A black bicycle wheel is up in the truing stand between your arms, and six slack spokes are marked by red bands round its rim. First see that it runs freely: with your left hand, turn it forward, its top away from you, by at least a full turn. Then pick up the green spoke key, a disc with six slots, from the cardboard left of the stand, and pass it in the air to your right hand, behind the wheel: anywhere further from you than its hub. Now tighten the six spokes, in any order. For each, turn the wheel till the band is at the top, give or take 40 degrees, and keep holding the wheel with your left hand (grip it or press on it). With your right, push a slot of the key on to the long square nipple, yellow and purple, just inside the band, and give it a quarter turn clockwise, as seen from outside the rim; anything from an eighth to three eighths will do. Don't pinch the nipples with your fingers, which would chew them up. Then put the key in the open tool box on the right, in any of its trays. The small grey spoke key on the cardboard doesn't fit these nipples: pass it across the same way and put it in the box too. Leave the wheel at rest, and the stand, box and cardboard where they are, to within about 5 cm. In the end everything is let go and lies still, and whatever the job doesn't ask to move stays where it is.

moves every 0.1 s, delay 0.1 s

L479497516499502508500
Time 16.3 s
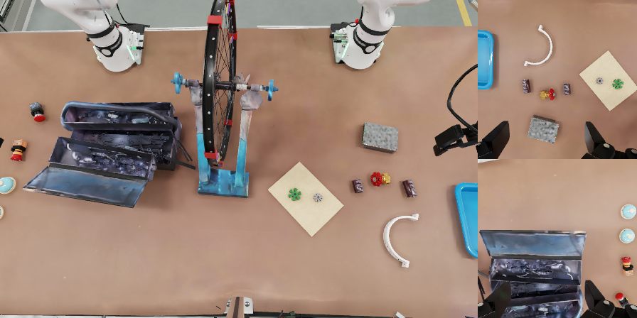C570 R350653315504600495401505512087e357604437 L615654311503600495400503498087e621604432

L458495531499504516500
L441492546498505523491
L436488557497506526491
L436487563496506526487
L438489565495506526495
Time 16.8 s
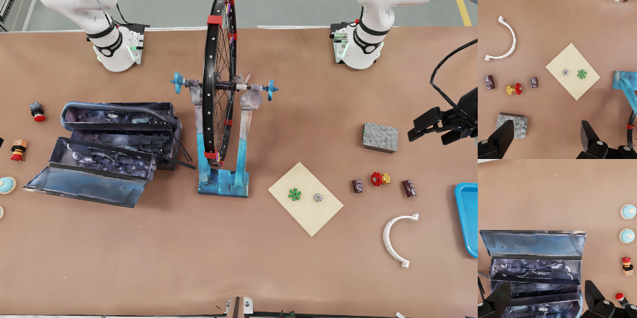C570 R350653315504600495401505512087e357604437 L596652320479598496402479503079e621601440

L438491565495505526491
L437493563496505526495
L437494562496505526491
L436494561496505527495
L436493560495504527491
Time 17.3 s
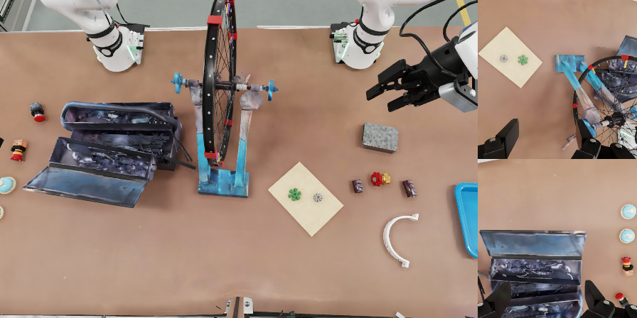C570 R350653315504600495401505512087e357604437 L570647341446584497416447512068e621597461

L437492559495504527495
L438491559495504527491
L439491559495504527495
L439490559496504527491
L440490558496503527495
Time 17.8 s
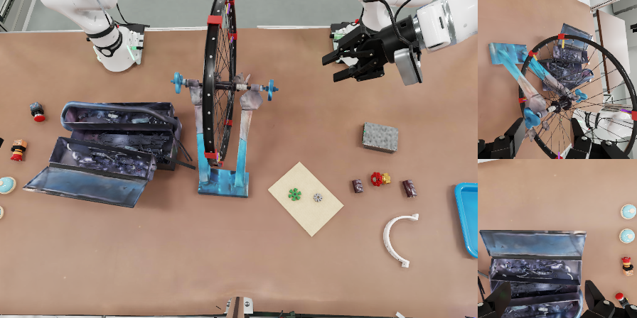C570 R350653315504600495401505512087e357604437 L544643361420560501441421520056e622598478

L440490558496503527491
L440490557496503527495
L440490557496503527491
L441490556496503526495
L441489556497504526491
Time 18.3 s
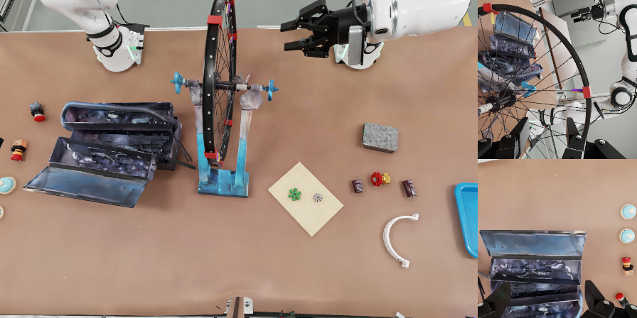C570 R350653315504600495401505512087e357604437 L518640381404527506475406525045e626600487

L442489555497504526495
L462491537498502518500
L481496519498500510500
L495496502499498504500
L500495495499498502500
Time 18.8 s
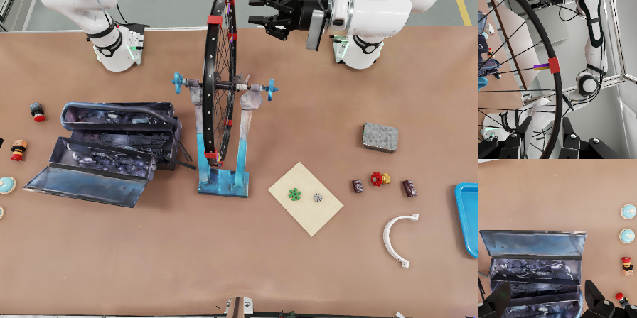C570 R350653315504600495401505512087e357604437 L501638398401503511500404528038e628600487

L500496496
L500496496
L500496496
L500497498
L500497499
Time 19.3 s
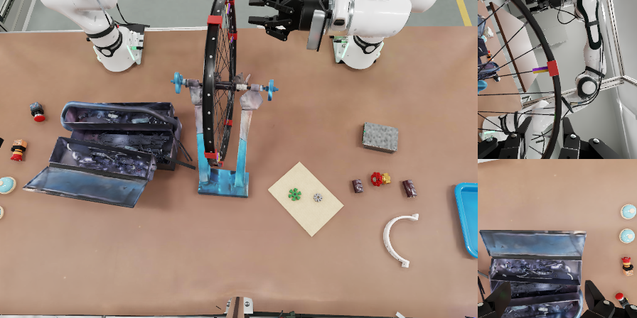C570 R350653315504600495401505512087e357604437 L501637397401502510501404529038e628600487

L500498500
hold
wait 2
L481493504
L463488507
L451490508
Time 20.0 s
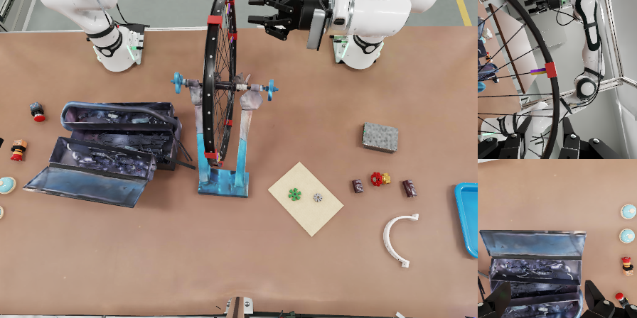C570 R350653315504600495401505512087e357604437 L499636397400501509501404529038e628600487

L444496507
L451502502
L460504497
L473505494
L484504493
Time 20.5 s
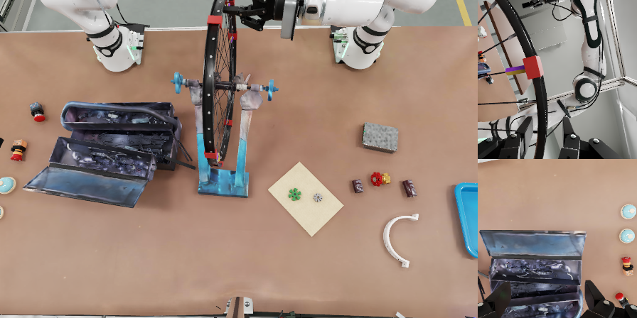C570 R350653315504600495401505512087e357604437 L484633401400502509501404529038e624599483

L492503494501500500462
L497502496500500500462
L499496478509500499462
L500492459518500498476
L498488425534500498489
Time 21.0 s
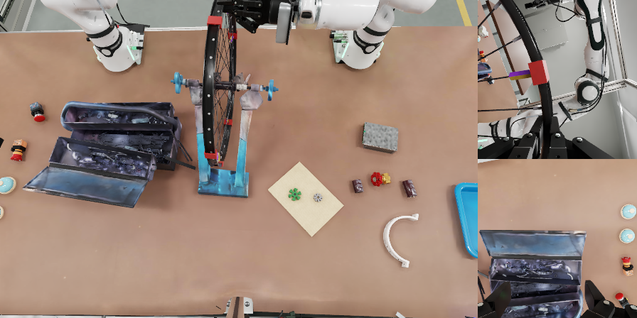C570 R350653315504600495401505512087e357604437 L482634398400502509500403526011e622598477

L496489395546501496489
L494507370557501495488
L492525353564501495490
L495553354568501495490
L498576360569501495490
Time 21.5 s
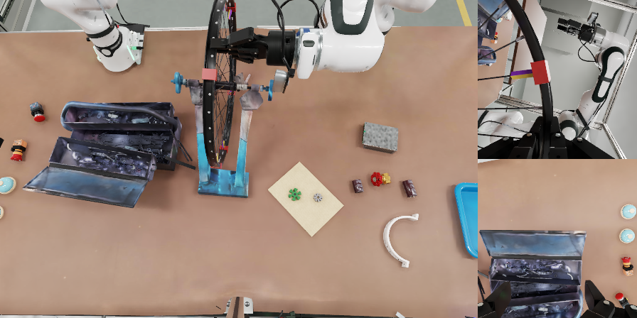C570 R350653315504600495401505512087e357604437 L479635363400502508495406466012e612600452

L516600378569501495526
L534616394568502494526
L550627421566502494526
L558627443564502495518
L551604471554503497506
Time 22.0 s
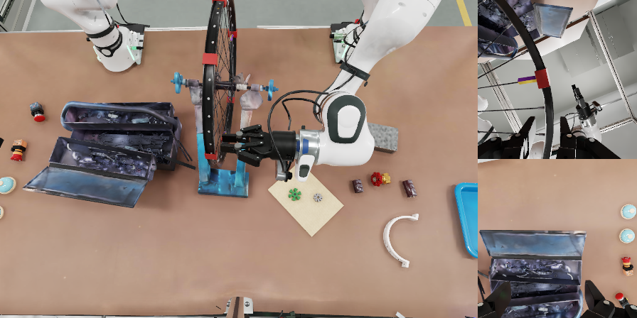C570 R350653315504600495401505512087e357604437 L486676322400503506493466406035e602619414

L542582491545503498500
L551550499527504488500
L565527501512505477500
L579510500502506469500
L588502499497505465500
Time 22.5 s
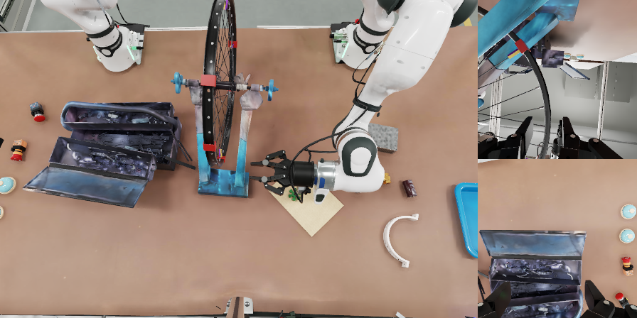C570 R350653315504600495401505512087e357604437 L505708316402515510491508401038e605629402

L588504501495505463500
L585511506495504461500
L574522508495504460506
L563530509494504459506
L547536508494504459513
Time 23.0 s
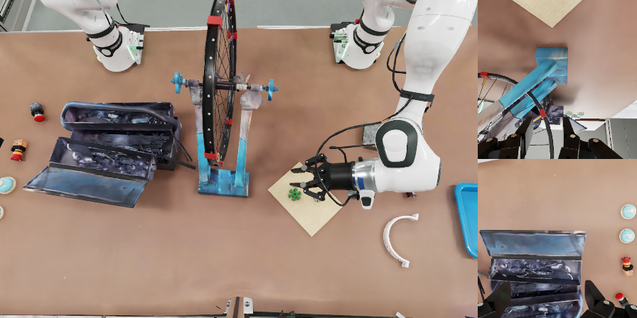C570 R350653315504600495401505512087e357604437 L536712312421560512487502401040e608620410

L536540506494504459508
L523545504494504459516
L515547501493503459510
L510555498493503458519
L507562494492503458511
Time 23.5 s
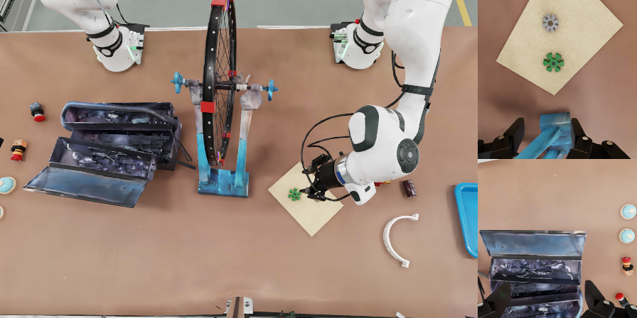C570 R350653315504600495401505512087e357604437 L545726312463593506480499402059e599619415

L507574492494502467512
L508583488496501475500
L513565488498500485500
L518542488500498490500
L519518489501498494500
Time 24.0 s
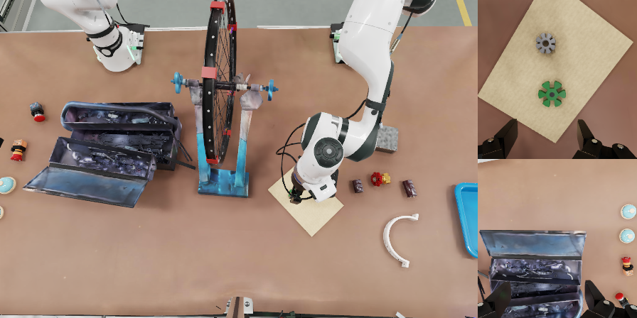C570 R350653315504600495401505512087e357604437 L542750312495600500475499403072e586628412

L518502492501497495500
L516497495501498496500
L515500499502498496500
L513502502503498497500
L509502503502498498500
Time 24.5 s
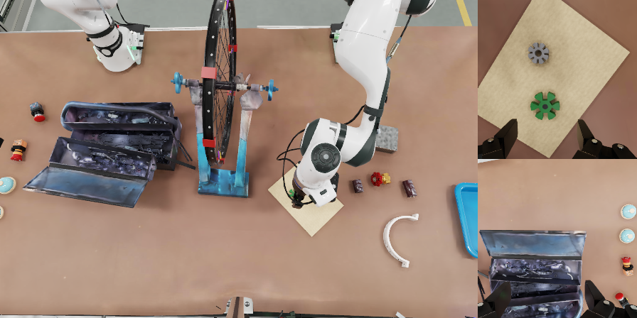C570 R350653315504600495401505512087e357604437 L545752309499600499476499403072e584631411

L505502502
L501501501
L499501502
L498501502
L498501501
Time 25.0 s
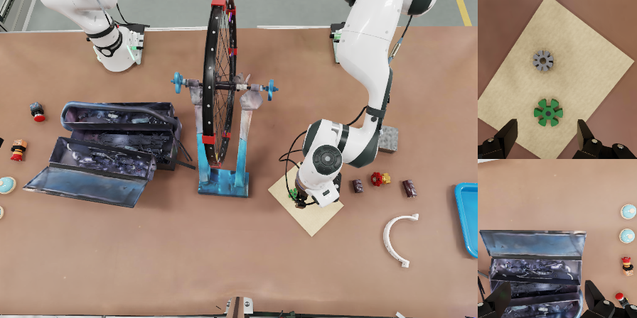C570 R350653315504600495401505512087e357604437 L547752310500600500478500402072e585631410

L498501501
hold
hold
hold
hold
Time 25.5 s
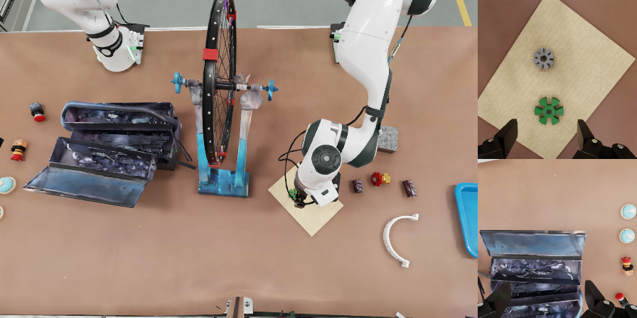C570 R350653315504600495401505512087e357604437 L546752310500600500478500403072e585631410

hold
hold
hold
hold
hold
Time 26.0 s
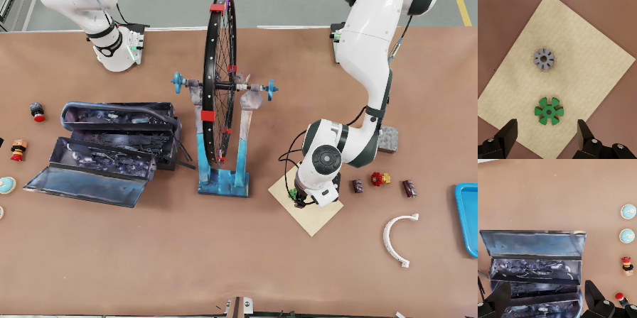C570 R350653315504600495401505512087e357604437 L546752310500600500478500402072e585631410

hold
hold
hold
L498517501
L496533503
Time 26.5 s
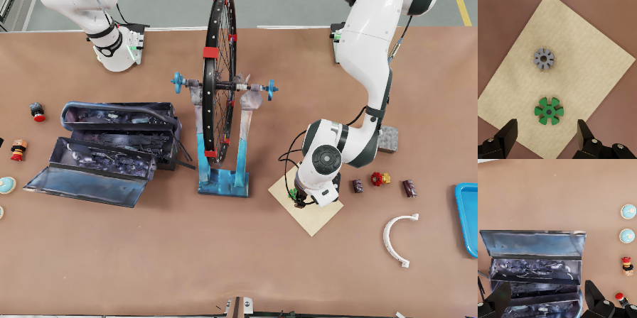C570 R350653315504600495401505512087e357604437 L546752310500600500478500402072e585632410

L496545503
L498552502
L499538501
L499521499
L498506498
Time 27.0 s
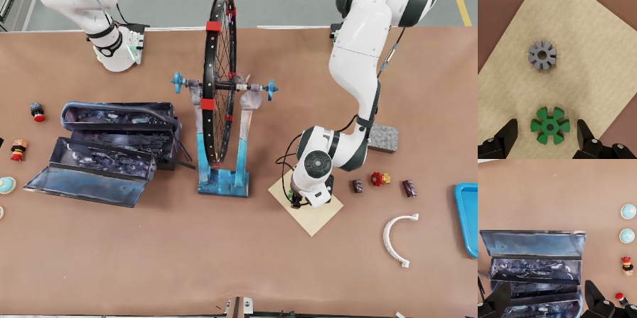C570 R350653315504600495401505512087e357604437 L546767312502600500477501403072e582638407

L497498497
L496496497
L496497497
L497497498
L497498500
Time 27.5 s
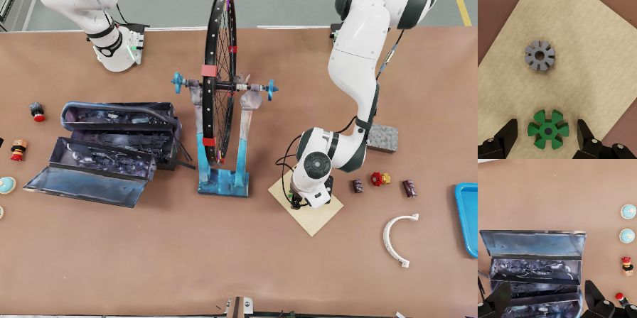C570 R350653315504600495401505512087e357604437 L546767311501600500477500403072e582639406

L499499501
L499500501
hold
hold
hold
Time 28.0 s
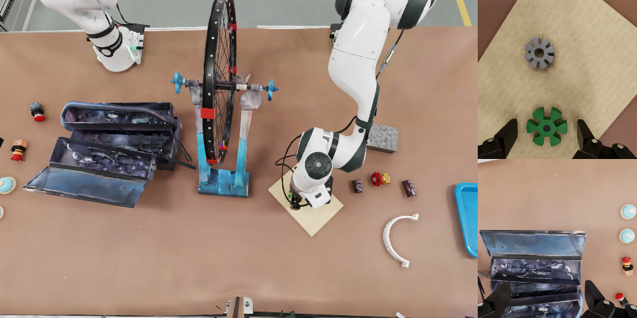C570 R350653315504600495401505512087e357604437 L545767311500600500478500402072e582639406

hold
hold
hold
hold
hold
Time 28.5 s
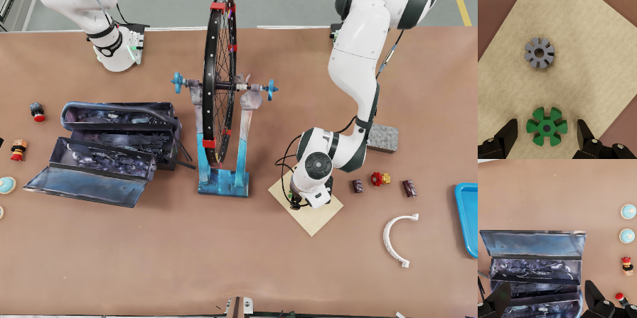C570 R350653315504600495401505512087e357604437 L545767311500600500478500402072e582639406

hold
hold
hold
hold
L501500501500501500460
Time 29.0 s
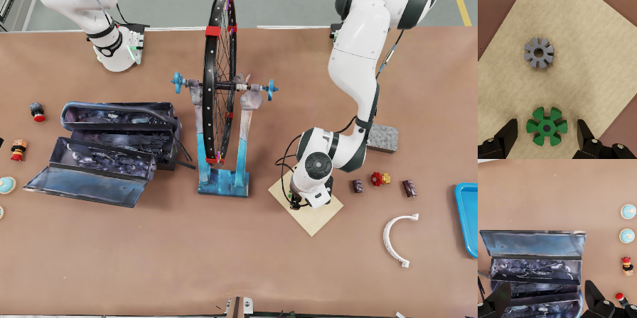C570 R350653315504600495401505512087e357604437 L545767311500600500478500403072e582639406

L501500501500501500460
L501500501500501500460
L501500501500500500460
L501500501500500500460
L501500501500500500460
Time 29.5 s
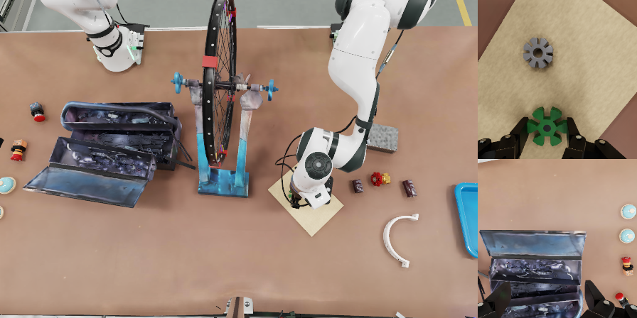C570 R350653315504600495401505512087e357604437 L545767311500600500477500403048e582639406

L501500501500500500460
hold
hold
hold
hold
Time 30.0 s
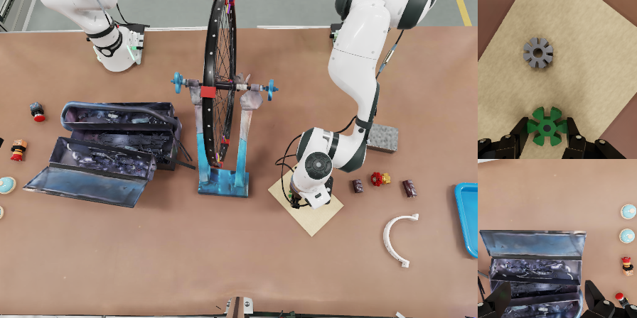C570 R350653315504600495401505512087e357604437 L545767311500600500477500403048e582638407

R520493503501499496495 L501473501
R539485506501498492495 L501446502
R558478510502497488491 L501421510501499502490
R567471512502497487500 L503406519502498504490
R569468513502497486491 L505403530502497506490
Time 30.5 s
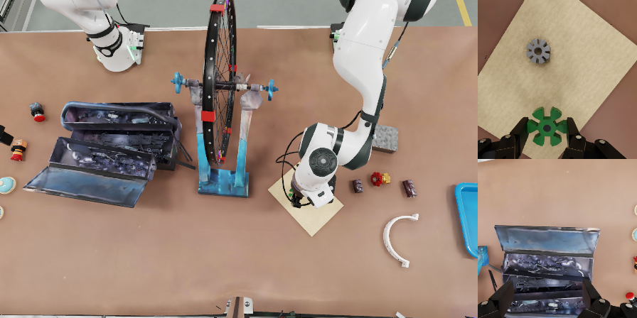C570 R359651317511599496401511510081e357604436 L544755310497600500477499403048e585632410

R569468513502497486495 L506408539502497508490
R567469514503497486491 L506413544502496509490
R567470514503497486495 L504417546503495510490
R566470513503497486491 L502418545503495510490
R567470511503498486495 L501417544503495511490
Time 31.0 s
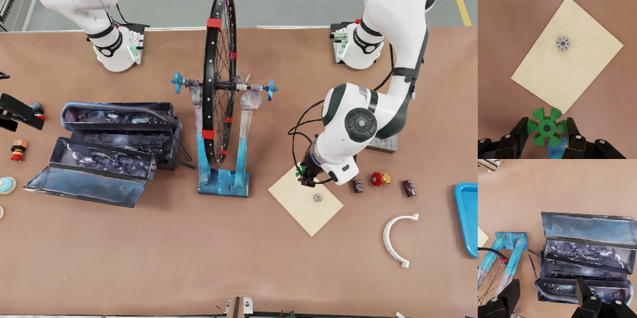C570 R385641321527596499404527505070e360604436 L544720320485599501481498402048e597613425

R567471511503498486491 L500417542502495511490
R567471510503497486495 L500416541502494511490
R567472509504497486491 L496416539502494511490
R567472508504497486495 L493416538503493511490
R567472507504496486491 L483417533503493512490
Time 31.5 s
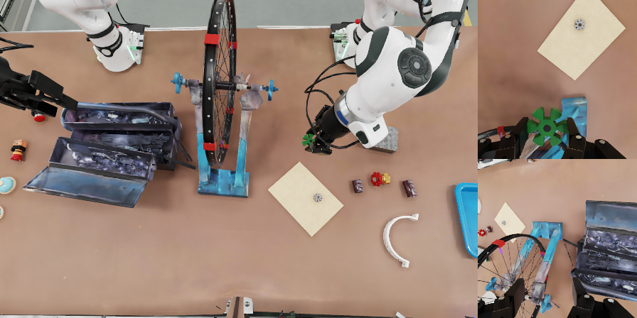C570 R409631326543590503410543503058e362604436 L544688334470595502485497401048e610602441

R567472507504496486495 L475418529503493512490
R567472508504496487491 L463422521503493512490
R567471508504497487495 L453424514503493511490
R567471508503497486491 L441430505503494511490
R568470506503497486495 L433435498503494510490
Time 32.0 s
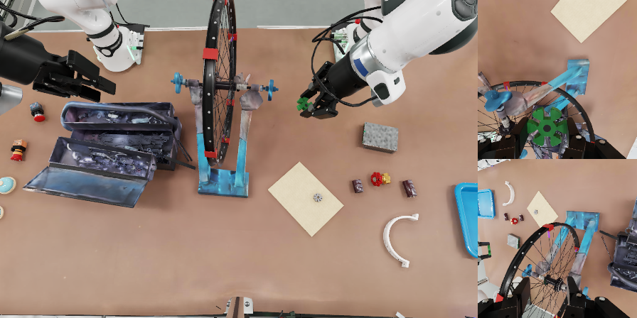C570 R433622331557582509418557500047e365606432 L533658345453588501492497400048e617598452

R568470505502497485491 L425443491503494510490
R569470504503497485495 L420450484503494509490
R570478505503497486492 L415456479503495508490
R571485505503498487500 L412458475503495508490
R567504505502499491500 L410458473503494509490
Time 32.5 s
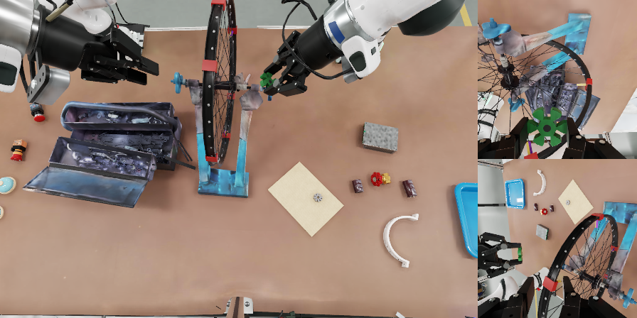C570 R458614335569571514428570498036e369608429 L507637346440580500497498400048e611600447

R563519506501500494500 L410458472503494509490
R544518505501500496500 L434470476502495506490
R525513504502501497500 L458482480501496503490
R509504502 L478491484501497501490
R501498500 L490494489
